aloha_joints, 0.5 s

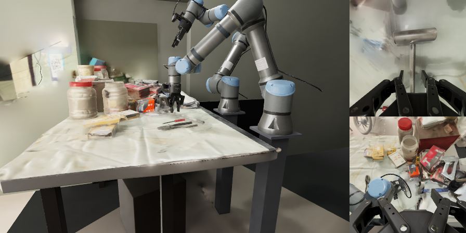R joints -72 -54 -111 -76 82 15, 380 -291 424, 50 0 -87, -1 -100 -1, 88. L joints -122 -112 -110 -48 90 34, 399 -169 30, 0 0 -100, -92 -40 0, 45. Camera 652 994 289, -20 -95 -24, -98 21 0
[-2.121, -1.954, -1.918, -0.841, 1.573, 0.595, 0.52, -1.262, -0.947, -1.943, -1.318, 1.424, 0.270, 1.00]

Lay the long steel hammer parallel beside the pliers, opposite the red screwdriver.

[-2.121, -1.972, -1.928, -0.813, 1.573, 0.595, 0.51, -1.262, -0.947, -1.943, -1.318, 1.424, 0.270, 1.00]
